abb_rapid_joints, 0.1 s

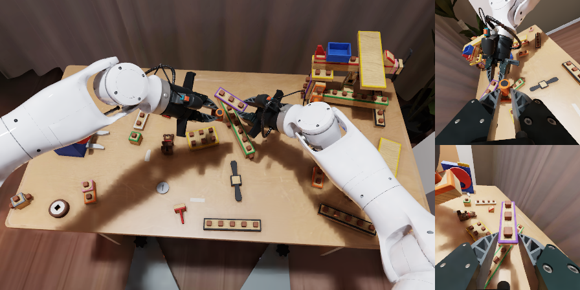R joints -38 -48 25 -74 39 12 28, 593 -81 147, 54 68 -50, 84 -51 21, 30. L joints 13 -48 -4 -86 -32 9 -42, 518 -11 222, 24 -73 -64, -89 10 -44, 14. Camera 105 -46 829, 47 3 -88, 7 -100 0
T_ROB_R: MoveAbsJ [-38.1,-47.8,25.0,-74.2,38.6,11.7,28.1], vmax, fine, tool0;
T_ROB_R: g_MoveTo 30.4;
T_ROB_L: MoveAbsJ [12.6,-48.0,-3.6,-86.2,-31.8,8.7,-41.6], vmax, fine, tool0;
T_ROB_L: g_MoveTo 14.2;

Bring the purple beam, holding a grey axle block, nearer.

T_ROB_R: MoveAbsJ [-39.8,-47.6,27.3,-74.7,42.5,18.0,21.9], vmax, fine, tool0;
T_ROB_R: g_MoveTo 0.0;
T_ROB_L: g_MoveTo 0.0;
